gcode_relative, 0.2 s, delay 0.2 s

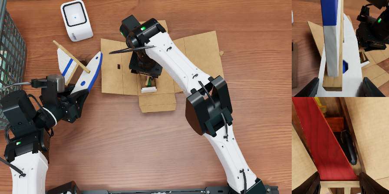R 409 21 54, 1 0 -100, -26 -96 0, 42. L 299 216 181, 74 -53 -42, -39 -84 39, 44. Camera 31 32 901, 32 -1 -95, -3 -100 0

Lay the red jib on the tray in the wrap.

T1 G91 G1 X0.0 Y0.3 Z0.1 A0.0 B0.0 C0.0 S39.2
T2 G91 G1 X0.0 Y0.0 Z0.0 A0.0 B0.0 C0.0 S29.5
